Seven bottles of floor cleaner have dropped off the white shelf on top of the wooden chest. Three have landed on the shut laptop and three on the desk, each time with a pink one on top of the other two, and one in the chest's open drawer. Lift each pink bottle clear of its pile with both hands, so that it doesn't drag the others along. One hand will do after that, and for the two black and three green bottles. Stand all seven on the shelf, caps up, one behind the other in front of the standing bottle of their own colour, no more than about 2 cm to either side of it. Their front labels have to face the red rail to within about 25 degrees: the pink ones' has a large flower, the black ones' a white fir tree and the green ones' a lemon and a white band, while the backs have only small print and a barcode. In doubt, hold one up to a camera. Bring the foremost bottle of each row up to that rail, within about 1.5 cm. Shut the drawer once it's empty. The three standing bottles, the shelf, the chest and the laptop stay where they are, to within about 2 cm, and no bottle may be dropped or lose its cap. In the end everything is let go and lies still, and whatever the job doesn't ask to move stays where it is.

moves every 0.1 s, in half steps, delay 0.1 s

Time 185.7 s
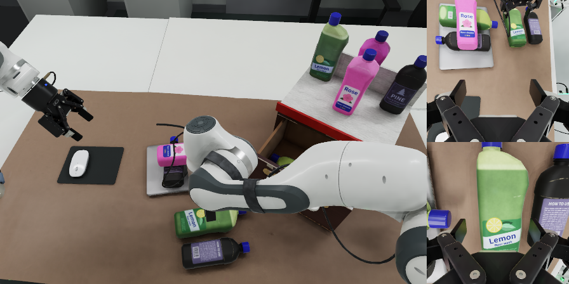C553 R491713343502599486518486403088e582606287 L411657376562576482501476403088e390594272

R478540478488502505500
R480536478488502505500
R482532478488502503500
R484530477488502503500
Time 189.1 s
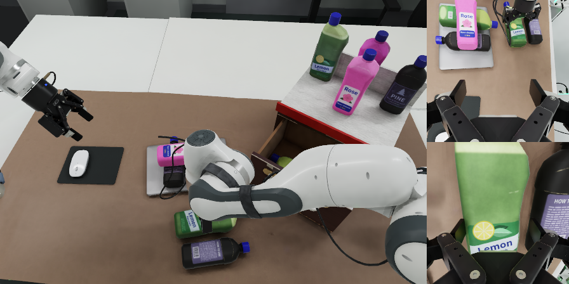C553 R487723338497598483518483403088e581609290 L411657376562576482501476403088e390594272

R514548497530502501500
R514550501530502499500
R510544503526502498500
R509536507522502498500
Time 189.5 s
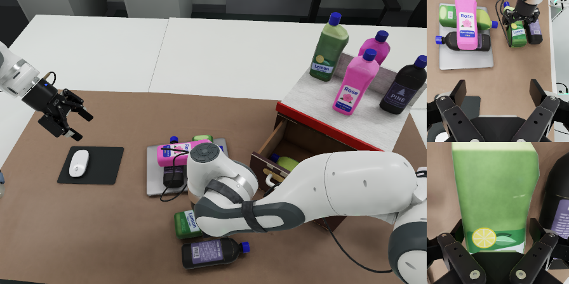C553 R488729338495600493518494402088e581607288 L411657376562576482501476403088e390594272

R507518507516502499500
R507504509514502499500
R507496509512502499475
R507494507512502499475
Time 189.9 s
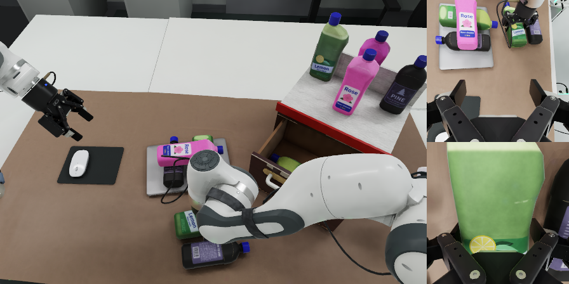C553 R488730338496600495518496402087e580607288 L411657376562576482501476403088e390594272

R507496507512502499475
R507498505510502499479
R509490505510502499480 L511506493
R509482507510502499480 L523514486
R512468505510502499490 L541528470499498506500
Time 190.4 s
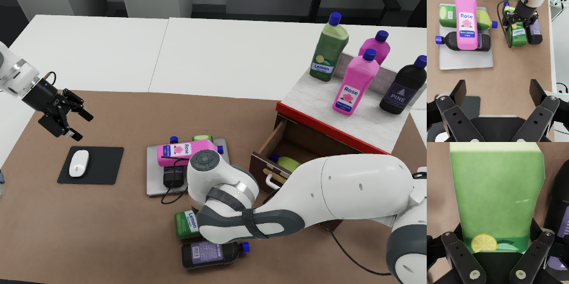C553 R488730339496600495518496402083e580607287 L412657376562576481500476403088e391594271

R514454505510502499490 L558542457497496514500
R514454505510502499490 L551538461499494514500
R514436501508502499490 L552544455502494520500
R514420497508500499490 L550548451502496524500
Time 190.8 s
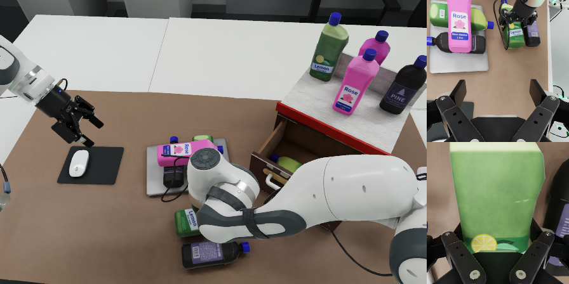C553 R488727339496600497517498401083e581605285 L420661371559578479503472404088e392593267

R518402504514494495490 L550550449502496524500
R522390516519490490490 L552550449504496524500
R520400520519490490490 L540542458504496520500
R523400532521488488490 L533540463506498518500
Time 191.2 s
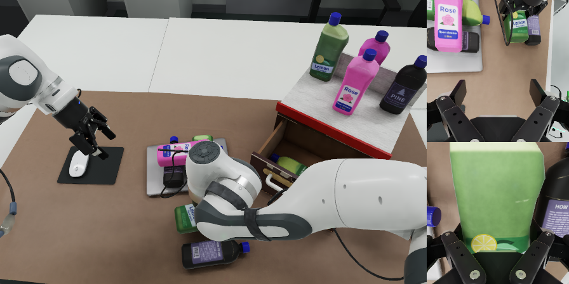C553 R490716340499600501521501402082e581601278 L429667364551583479507472404088e394593261

R526402544523488486490 L529538465506498518500
R529402554523486486490 L531538467506498518500
R522422548521488488490 L522530476505498516500
R529424558523488486490 L524528474505500516500
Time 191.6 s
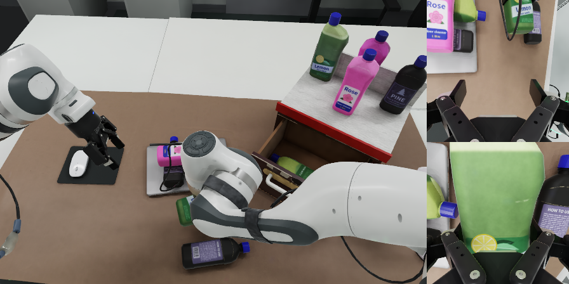C553 R493705344504600507527506404082e581599272 L434671360546586479509472405088e395593256

R536422567527488484490 L526528474505500516500
R543414576528486481490 L532532471505500516500
R534426565525490486490 L524528476505498514500
R538424565525488486490 L524528476505500514500
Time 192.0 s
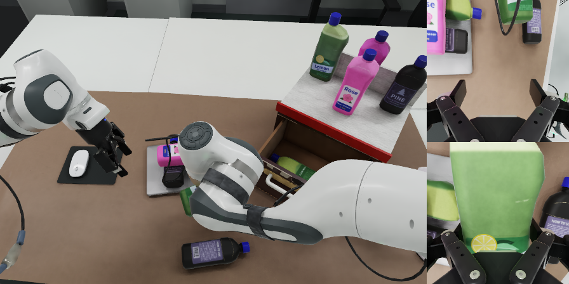C553 R497697350510598515533511406082e582598270 L439674356541589478511471405088e396593254

R542420568527488484490 L526528474507500515500
R549414576528486479490 L530530471508500517500
R540426565525490484490 L522524476507500513500
R542424566525490484490 L524524474507500513500
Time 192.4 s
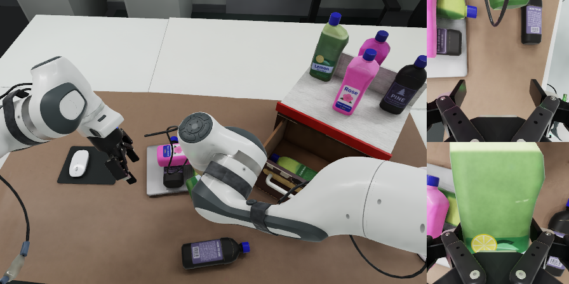C553 R502690358515596522539515409082e582597269 L445677352536591478512472405088e397593252

R547422570524490482490 L524526474507500513500
R553416580528488479490 L530530471507500515500
R544428564525490484490 L522524478507500513500
R546426566524490482490 L524524476507500513500
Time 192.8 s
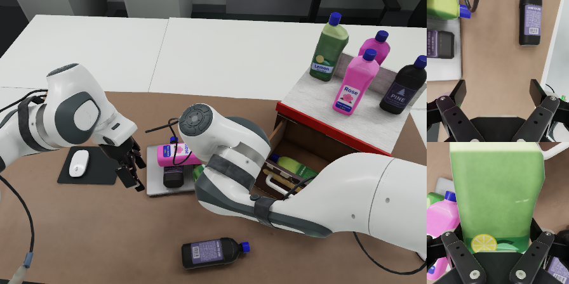C553 R508683365521593530544518412082e582597268 L450680348531592478513472405088e398593250

R552422568524490480490 L524524476507500513500
R559414575528488477490 L530526473509502515500
R548424564524490482490 L522522478509502513500
R552422566524490482490 L524522478509502513500
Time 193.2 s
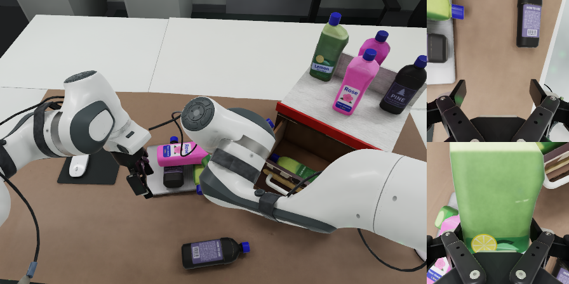C553 R514677372526589537550520416082e583596267 L455683345526594478515473405088e398593249

R556420567526490480490 L526522476509502513500
R563414575528490477490 L530524473509502515500
R552424564524492480490 L522522480509502511500
R554424563524492480490 L524522478509502511500
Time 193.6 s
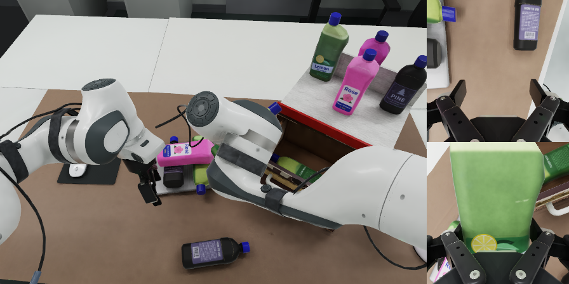C553 R521671380532584544554522419082e583596267 L460685341521595478515475404088e399594248

R556422567524490478490 L524522478509502513500
R565416574528488475490 L530524475509502515500
R554426561524490480490 L524520480509502511500
R556426563524490478490 L526522482509502511500
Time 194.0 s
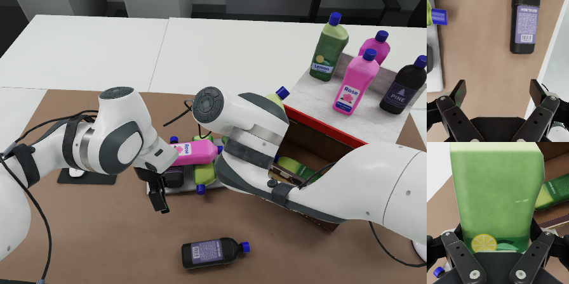C553 R529665388537578550559522422082e584596267 L465687336516596479516476404088e400594247

R556424567526490478490 L526524482509502511500
R561420575528488473490 L532526479509502513500
R548428562524490480490 L527524484509502511500
R550430564524488480490 L531526483507504511500
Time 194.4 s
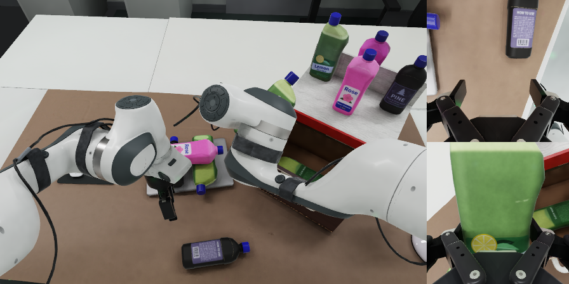C553 R537659395544570556563521425082e585596267 L469689332511598481517479404088e401594246

R552428570526488478490 L533528483507504511500
R559424577528486473490 L539530482507504513500
R546434564524488478490 L533526489507504509500
R546440566524486478490 L537526489507504509500
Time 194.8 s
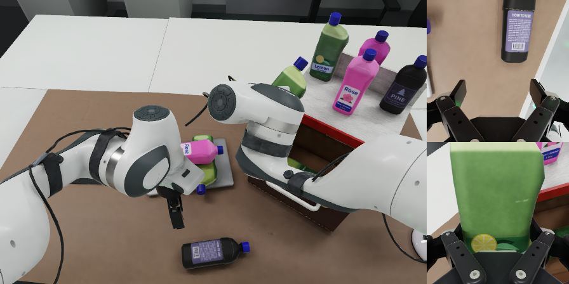C553 R546654402549561562567519428082e586596268 L474692328505598482518482403088e402594246

R549442570524486476490 L539526488507504509500
R555442577526484472490 L545528484507504511500
R544454564522486478490 L539524490505504510500
R544460566522486476490 L543522490505506510500
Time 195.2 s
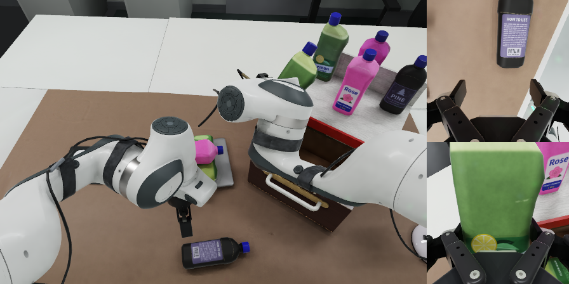C553 R554648410554550568570518431082e587596269 L478695324499599484518484403088e403594248

R547462570522486474490 L545524490507506511500
R553460578526486472490 L551526487507506511500
R540466565520488478490 L545522492505506508500
R542472566522488478490 L547524490505506508500
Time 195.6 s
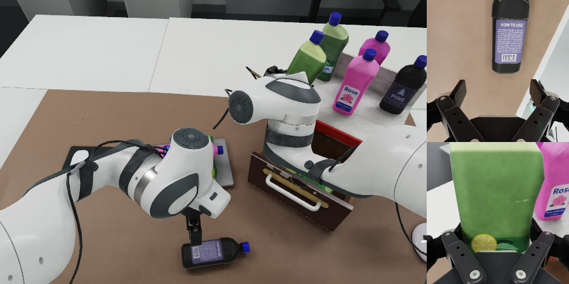C553 R564646418558539572574512434082e588597272 L483698321493599486518488402088e405594251

R543470570524488476490 L547528492507506509500
R547470580528486473490 L551532487507506511500
R532476565522488480490 L545528490507504509500
R532484569520488480490 L547532490507506509500
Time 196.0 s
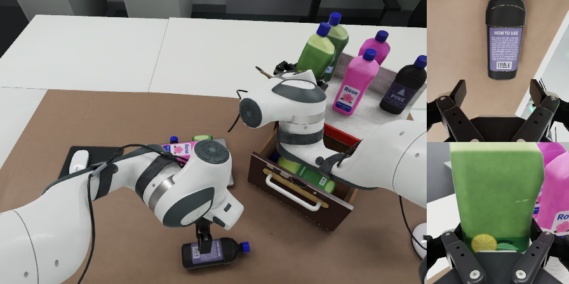C553 R573645426561526575576508436082e590599276 L487702318487599489517492402088e407594255

R533486575522488476490 L545536492507506509500
R536486583524486474490 L547542490507506511500
R526486570520488480490 L541536492505506508500
R522494566518490482490 L538542497505506506500
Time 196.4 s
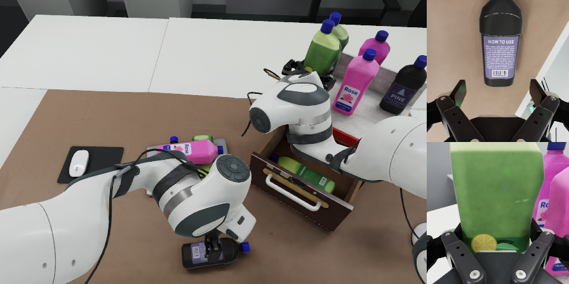C553 R580647434561514578578503438082e591601281 L491706315480598493516496401088e410594261

R512492561517490484490 L530544501505504506500
R509490557517490484490 L524546504505504506500
R507488554517492486490 L524542502504504504500
R502486546515492489490 L524534502
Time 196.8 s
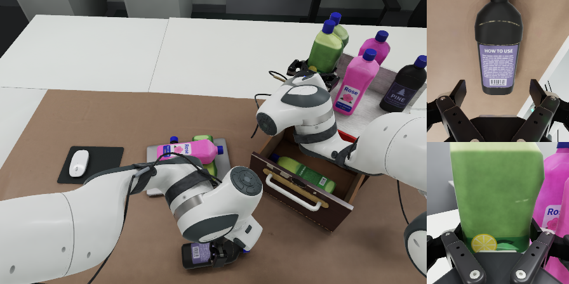C553 R585650440561508579579499439082e592604286 L492712315476597495516499401088e412595267

R498484540513492493490 L522528504
R493482537512492495490 L521524506
R491480533512492497490 L519522506
R491480533512492497490 L518522504
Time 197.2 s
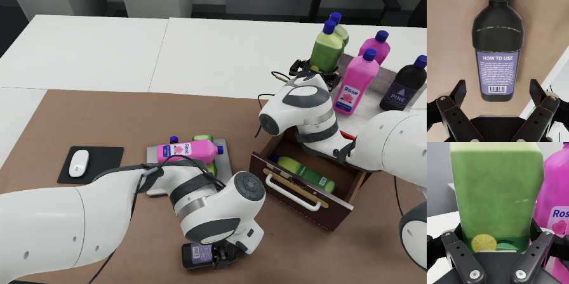C553 R587651443561506579579499439082e593606289 L493715315476597495516499401088e413596270

R493482533512492497490 L516522505
R493484535512492497490 L516524503
R491484531510492497490 L514520503
R486482527510492497490 L514518503
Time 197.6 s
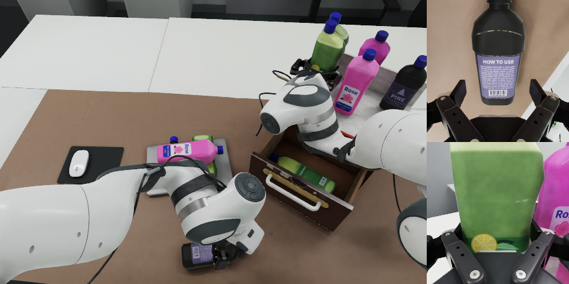C553 R589652445562505579579499438082e593607291 L493717315476597495516499401088e413596272

R484478524510490495490 L512514503
R484476522510490495490 L512512503
R484474520510490495490 L512512503
R484476520510492497490 L512510503
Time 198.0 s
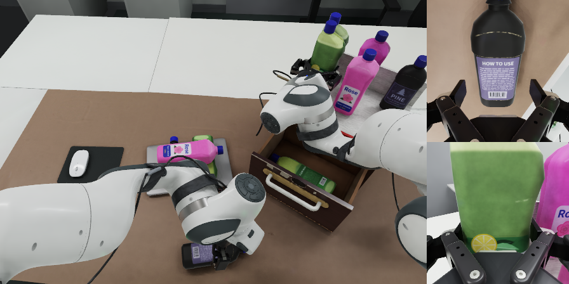C553 R588652445561504579579499439082e593608292 L493717315476597495515499401088e413596273

R486480517508492497490 L510510501
R487490513506494499490 L506508501
R489496509 L502506504
R492502505 L500502504
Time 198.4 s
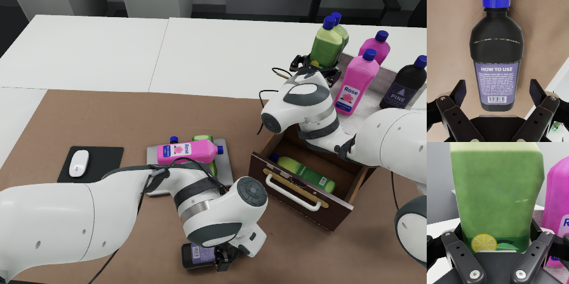C553 R587650447559501581581501441082e593608292 L495719315476597496514500401088e414597274

R496502502 L498500504
R498500500
hold
hold
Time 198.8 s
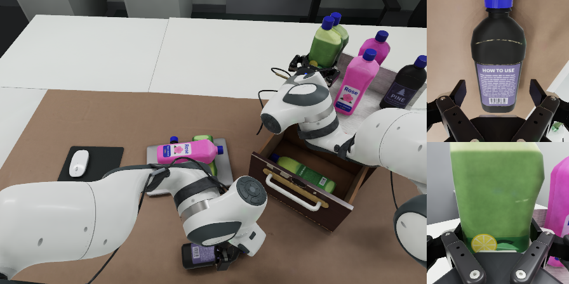C553 R587650448558501581581501442082e593608292 L495719315476597496514500401088e414597275

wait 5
R499510492 L502510500
R499522488498502500490 L506526501
R501530488 L506538499
R503538488498506500490 L506550495
R505534488 L503558494
R505528488500506498490 L501560494
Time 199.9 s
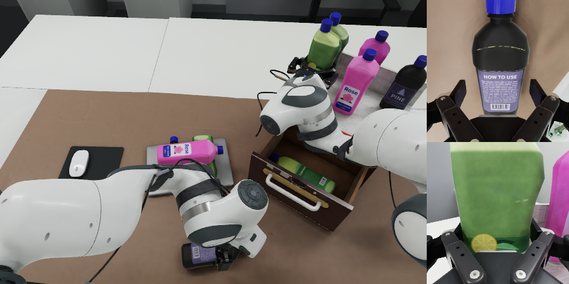C553 R586653448558502581581501442082e593609293 L496723316477597498513501401088e415598277

R507516483 L497556492
R506506477 L497548492
R506506477 L497536494
R504504476 L498526496
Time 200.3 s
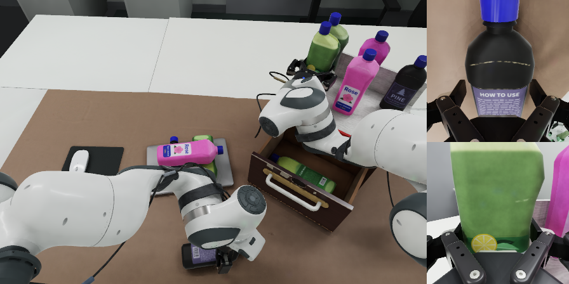C553 R586654448559502581581501441082e593609294 L496730316476597497513500401088e417600282

R504504474500504498514 L498514496498500500464
R504504474500504498506 L498508496500500500464
R503504472500504498506 L498500496500500500465
R503506470 L496494496500498500478
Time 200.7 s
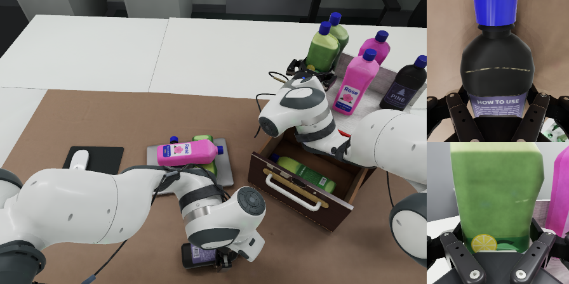C553 R586653448559501581581501441088e593609293 L496731316476597497513500401074e417600283

R501516468 L494488499500498500478
R501528466496504500500 L494480499500498500478
R503536462494504501500 L492466499
R502538458494504501500 L488450499
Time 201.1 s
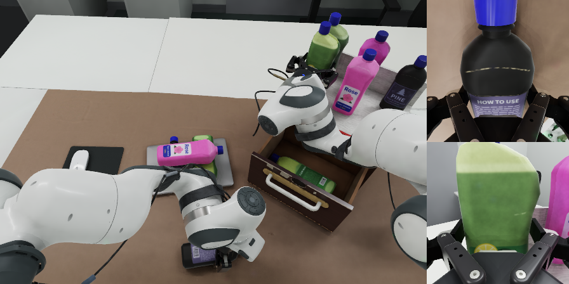C553 R585650447558499581581502442088e592608292 L496731316476597497513500401074e417600282

R500538452494506501500 L486426499498500500490
R497538446494506501500 L482406500
R493538440494506501500 L478386506494510499490
R490538437494506501500 L477376510491518495490
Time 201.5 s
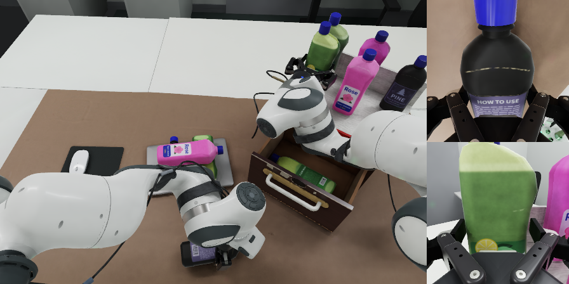C553 R583650445558499581581501442088e592607291 L495724316477597496513499401074e415598278

R494538438494506503500 L479388508489520495490
R496540436492506503500 L473392514489522493490
R496542434492506503500 L472396519487522491490
R498542432492508503500 L470394525483524489490
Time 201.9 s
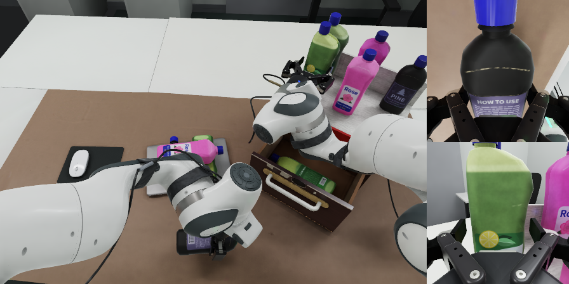C553 R580650441557498582582501443088e591606288 L493710319480598494502494400074e412595269

R502542438492508505500 L476418518487518493490
R494544436490504503500 L476418520485518491490
R488544433490498499500 L478416520483520488490
R483544427490494497500 L474406526481524486490
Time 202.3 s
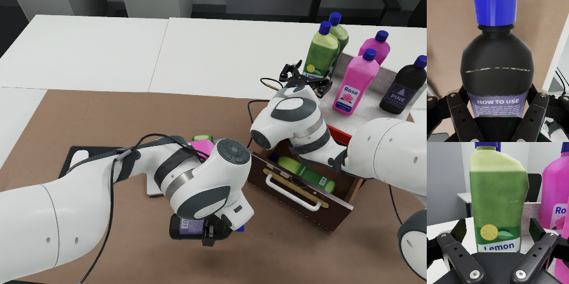C553 R577650437557497582582501443088e590604285 L490700324483598491492489401074e409594264

R488542435490496499500 L480422520485518487490
R480542430490490497500 L480418524485520487490
R469542424489482495500 L480418524482522484490
R458544417489478491500 L479410530480526482490
